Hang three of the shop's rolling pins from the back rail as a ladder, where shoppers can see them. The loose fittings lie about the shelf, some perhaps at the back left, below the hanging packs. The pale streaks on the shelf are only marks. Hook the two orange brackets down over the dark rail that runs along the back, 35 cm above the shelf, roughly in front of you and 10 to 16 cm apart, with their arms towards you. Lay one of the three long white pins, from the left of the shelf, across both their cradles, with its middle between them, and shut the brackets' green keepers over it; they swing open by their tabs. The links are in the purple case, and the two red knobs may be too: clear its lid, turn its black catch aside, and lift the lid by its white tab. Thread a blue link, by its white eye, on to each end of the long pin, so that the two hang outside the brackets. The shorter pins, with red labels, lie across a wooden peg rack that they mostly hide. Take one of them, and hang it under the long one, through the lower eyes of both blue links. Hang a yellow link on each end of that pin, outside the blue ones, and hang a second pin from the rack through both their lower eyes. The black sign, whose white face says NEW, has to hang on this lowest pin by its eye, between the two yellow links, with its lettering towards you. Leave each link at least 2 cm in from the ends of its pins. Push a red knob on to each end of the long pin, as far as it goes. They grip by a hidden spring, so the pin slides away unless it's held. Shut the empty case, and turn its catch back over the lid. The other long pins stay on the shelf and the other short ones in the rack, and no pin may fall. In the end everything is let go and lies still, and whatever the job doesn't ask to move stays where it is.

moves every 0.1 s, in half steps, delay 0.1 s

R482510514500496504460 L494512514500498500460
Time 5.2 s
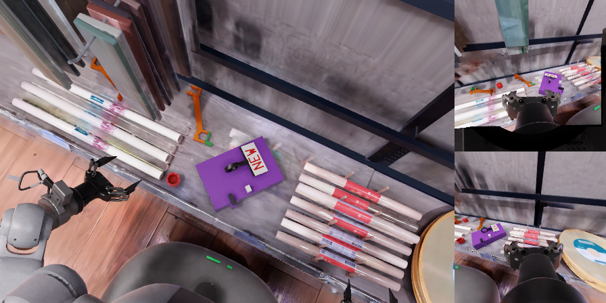C573 R585751239520557580597498477097e506716116 L433754315554561558573501431097e379716183

R468518529499494507460 L486524530500496500460
R438536553496488514460e553498490 L475546559499490498466e468514546
R414548573497484520460e573504493 L465564580501488497485e465520562
R393556584494480519460 L459580590499488498495
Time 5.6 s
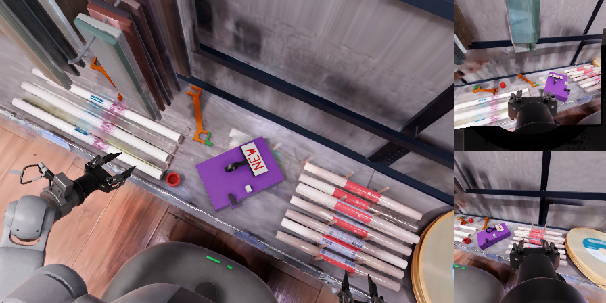C573 R577756247512559580598505481049e512716116 L430760324552560561576501435055e377719189

R392560587492480518460 L458584595498484496500
R389558589491480514473 L457582598498484496500
R385570577483478507489 L456584596498484496500e495534580
R379568576481478503500e709488581 L454584597499484498500e496528582
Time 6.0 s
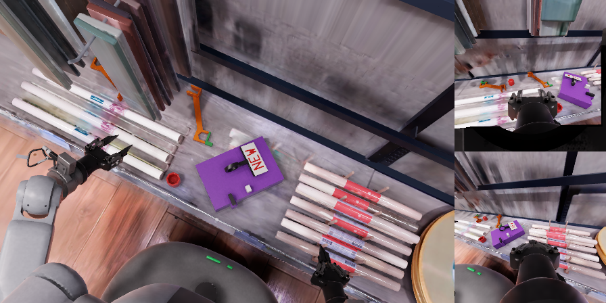C573 R555768267496564577598516491000e543718123 L421777347546558567583498444052e377729206

R379570571481476499500 L455588594497486499500
R381574566478476493500 L456586596497484499500
R381576566475478491500e636516695 L454586597499484498500
R384576559476476485500e603510710 L458586595498484496500
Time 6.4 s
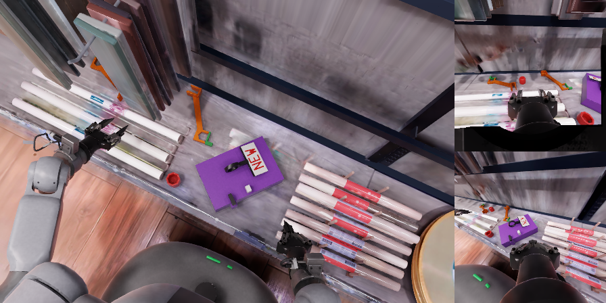C573 R536778282490572569599513501000e572720146 L414791365540557571588498452052e379735222

R388578562478472480500e566508718 L453588595496484497500
R404568549484472486500e530504672 L458578583497486499500
R425550538491474491500 L459570572497488499500
R458534520497484495500 L473554551497490499500
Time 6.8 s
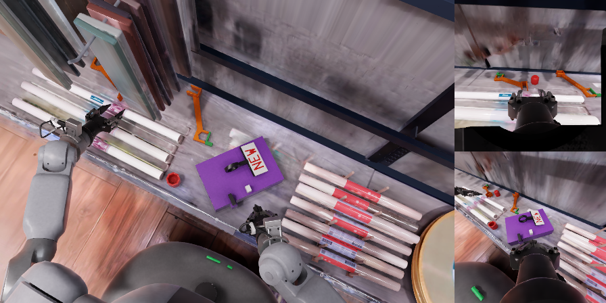C573 R518790295488581558599503516000e585721182 L406805384534557575592496461052e385739239

R474516514499492498500 L479540534497492499500
R468522521502484499500e514480552 L490522515
R456526541509474500500e517470570 L493508504
R464532535511472499500
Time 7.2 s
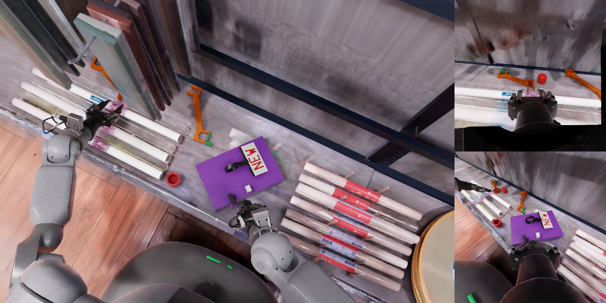C573 R511794301482580558596502528000e586720192 L403812390531557576594495465052e388740247

R468532524509474500500
R484520513504486500500
R497510504e505490518
R497502499e505490513
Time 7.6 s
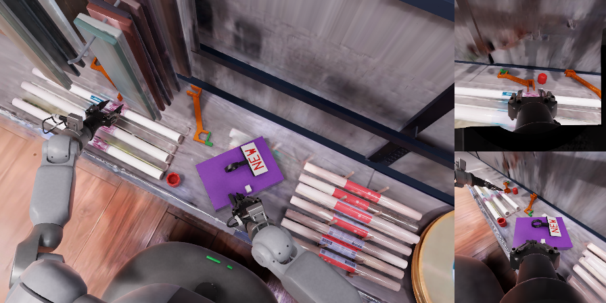C573 R506798305474576559591500541000e587717199 L403812390531557576594495465052e387739247

hold
hold
hold
hold
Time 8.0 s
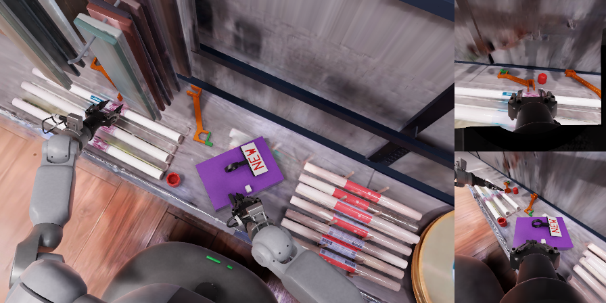C573 R506798305474577559591500541000e588716201 L402812390531557576594495465052e388739248

R499516503 L510512515500502500500
R498534505500502500500 L520522528
R497544499 L523530535
R495542496e496498522 L518538538
R488526499e499492528 L512530530
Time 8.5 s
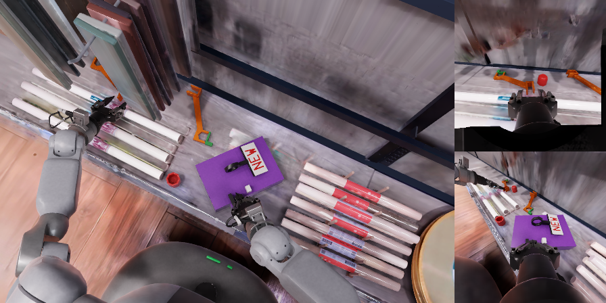C573 R505805306474576559592501540000e586717202 L407816397532557576593495464052e391739255

R482512500 L507522517
R470504495 L503512505497500499468
R467502493 L502504499499502498468
R465502480e495500516 L500500500500502500478
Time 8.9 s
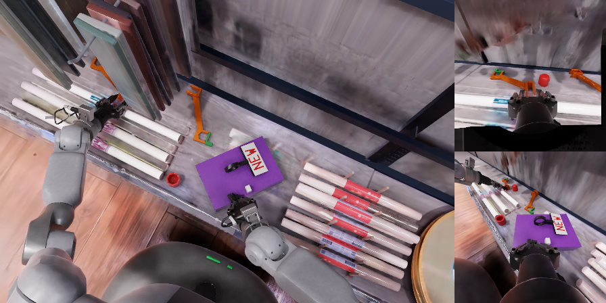C573 R502806306475576560592499540000e585717205 L408819400532558575593495464038e393739261

R463500470e499496514 L500500500500500500487
R475502461 L500482500500500500487
R483504459 L500462500500500500487
R493504474 L500450504
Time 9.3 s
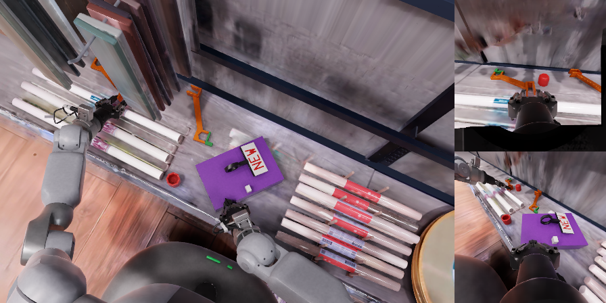C573 R496806301474576559592500540000e585717207 L408818398532559574593494464034e392739260

R499504489 L500444509
R502490499e508482516 L500462509
R503480505e511476521 L499482507
R500470504 L497494504
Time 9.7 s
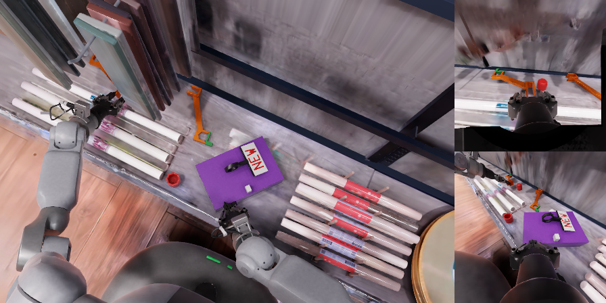C573 R496805300474577559592500540000e586716207 L408811399533558574593495463033e391739257

R497470499 L497494504
R500472500 L497492504
R504476503 L497492504
R504482503e511476517 L499494503
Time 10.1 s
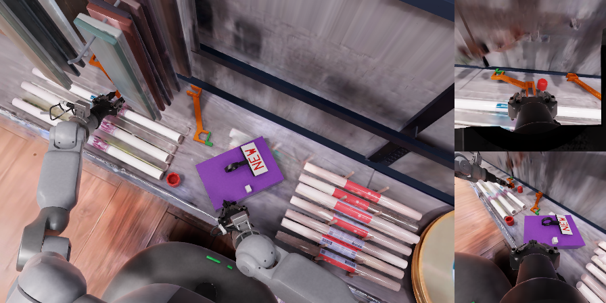C573 R496800300474577559591500540000e587713209 L408811399533558575593495464033e391739257

R503486501e511474521 L499496503
R499488498
R495490496
R497488499
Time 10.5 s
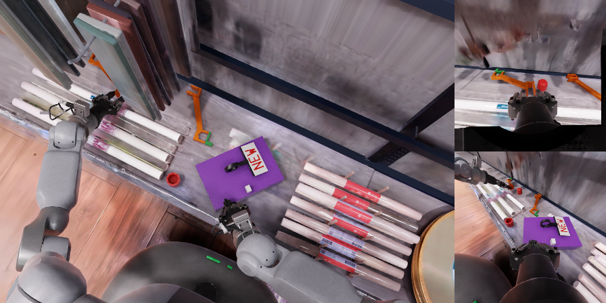C573 R496797301474577559592500540000e589710211 L408811399533558575593495464033e390739257

R500488500e506480515
R501490502e506482515
hold
R497500495
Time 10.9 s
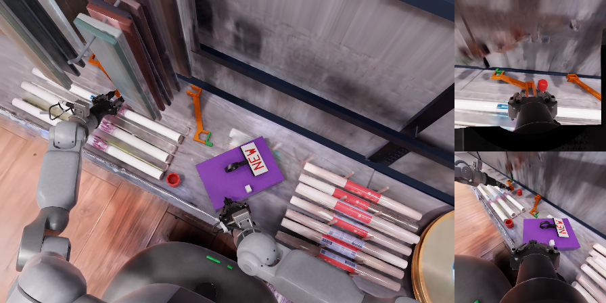C573 R497795301474576559592500540000e589708213 L408811399533558575593495464033e390739257

R498500496
hold
hold
hold
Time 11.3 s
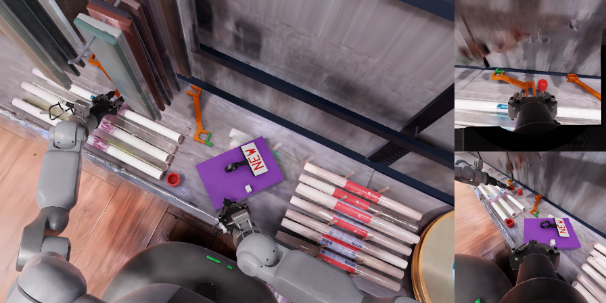C573 R496795301474577559592500540000e590708213 L408811399533558575593495464033e390739257

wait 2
R515504508
R525508514
R534510518
R524508512
R521506509e507482510
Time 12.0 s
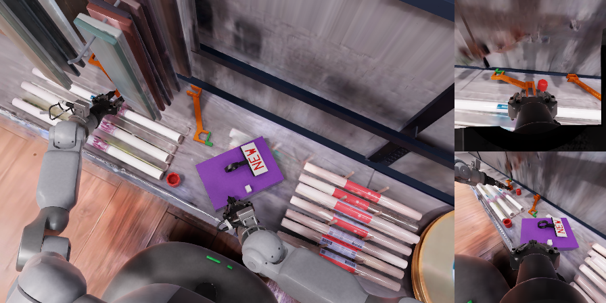C573 R500796303474577559591500540000e591706213 L408811399533558575593495464033e390739257

R518506508e507482512
R517508507
R514508504
R514506506
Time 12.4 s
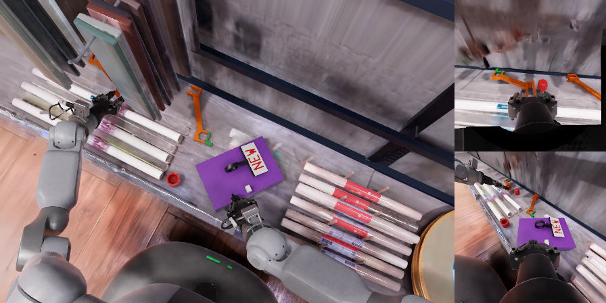C573 R502797304474576559591500540000e592704214 L408811399533558575593495464033e390739257

R514504506
R514504506
R510504506
R506504503e501490511
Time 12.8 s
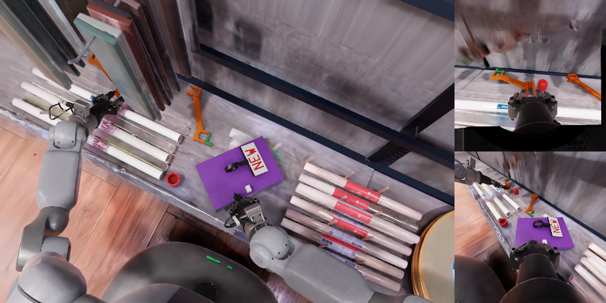C573 R504797305474577559592500540000e592703214 L408811399533558575593495464033e390739257

R504502503e501490511
hold
hold
hold
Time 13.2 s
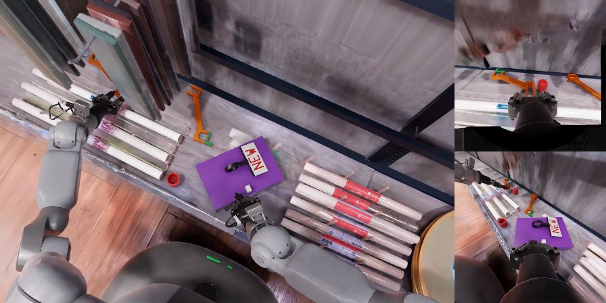C573 R505798305474577559592500540000e593702214 L408811399533558575593495464033e390739256

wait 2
R507484501499514507534 L500492491510506506490
R513468500501526515534 L500484482523512513490
R520440499505544531527 L499476464538524525490
R529424498505558543509 L502468453550532535490
R529430498501550540500 L510468442553534540490
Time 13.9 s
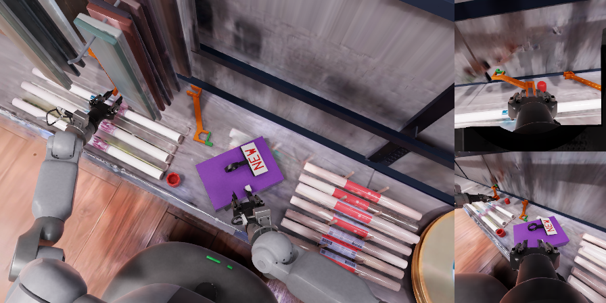C573 R509788305478571567597520511033e594704206 L407804395537541584585522452033e385738249

R523442501498540535500e504516439 L515468440553534544490
R517462502498526522500e500516457 L533470435551534550490
R509474504500514513500 L547472432548530552490
R511470503500520521500 L563472430543528552490
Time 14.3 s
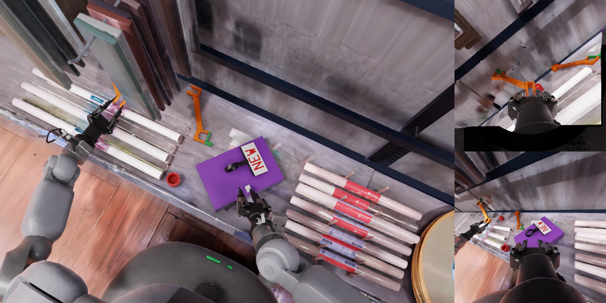C573 R512781305480568570593536492033e595707196 L411797384545524586560564451033e379736239

R515464499495528530500 L570472431541526551490
R521448498491542543500 L561478445529520537490
R529434498487552552500 L548488459518514525490
R529430496486556555500 L533490473515510519490e479484491
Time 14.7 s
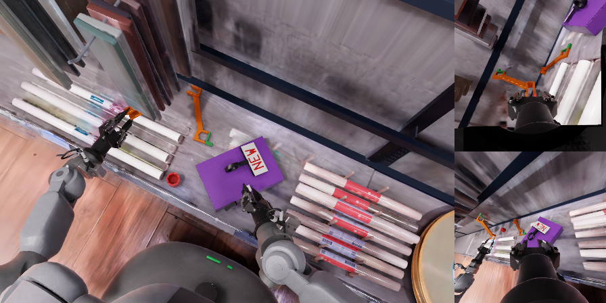C573 R515772304480567571570561463033e595708189 L423792371553519583524590464033e374733231

R529428496485560553500e488522456 L527494479510506515490e481486494
R526432489486562550500e480534463 L543492466514510526490
R523424488491566548500 L562486451522516536490
R518428483495564541500 L593480432524524546490
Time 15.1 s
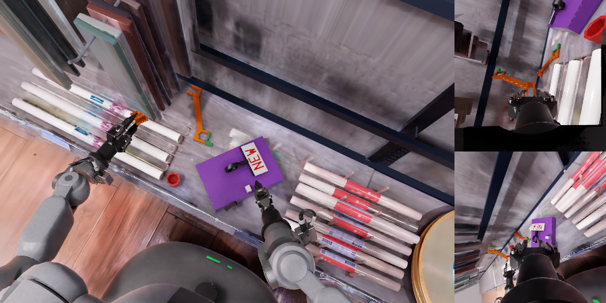C573 R521761302487569571526572435033e592712183 L429791366554520582507596472033e371730228

R512432480496560536500 L611476423527526556490
R504450482500544525500e420592477 L626472417524528553490
R498458492503530519500e389610466 L627472419520528550490
R495476498503516514500 L627470423517528545490
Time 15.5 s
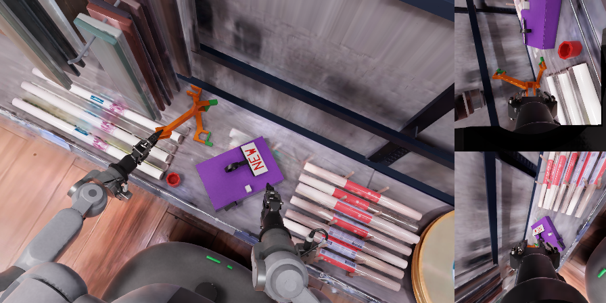C573 R525751298500570571485571431033e583723179 L450789351559530575463593491033e366725224

R497482506504506507500 L629470422514528543490
R501494502e468524490 L630468424513528536490
R500496500e457530487 L631462428512530527490
R496494502 L629464431510530519490
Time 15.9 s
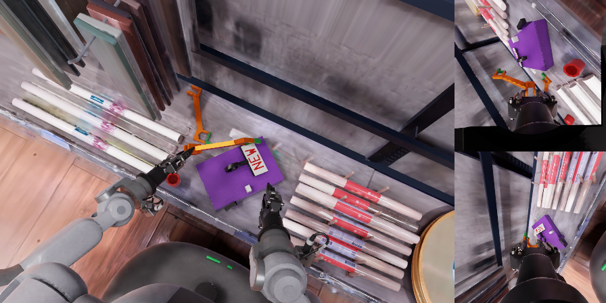C573 R524749298501569572479570432033e573732176 L474785336561543566436576510033e364724229

R499494503 L627464432510532515490
Re456526485 L607466445511530503490e515514544
Re442534481 L589466455511528492490e510508536
L553480472510518493490
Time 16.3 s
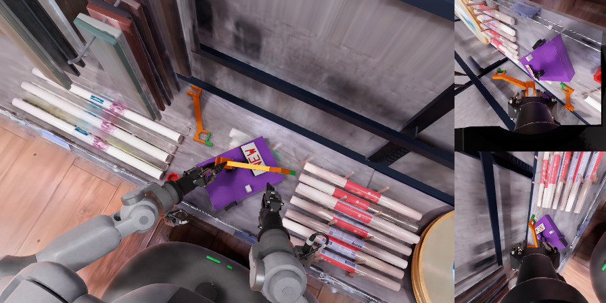C573 R524748298500569572478571433033e567736175 L500777324573542554436570533033e368727237

R504498500 L533490480505512493490
Re454524486 L532486483508512489490
Re444528484 L536482483510514485490
L543470479521522466490
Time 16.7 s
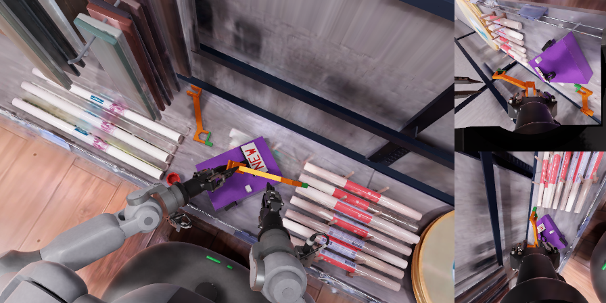C573 R524748298500569572478571433033e562739174 L507774320581533548445572543033e370729240

L546458480532528449490
L529474487532524449490
Re459518490 L519482492530520450490
Re457520491 L511490499522514461490
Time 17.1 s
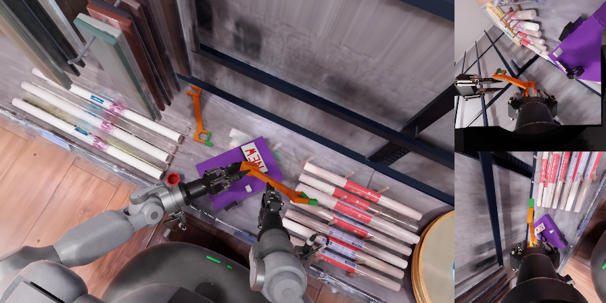C573 R524748298501569572478571433033e559740173 L514763316593492535481573566033e375733242

L507502501514508475490
L504504500507502487490
L504506498
L503502496
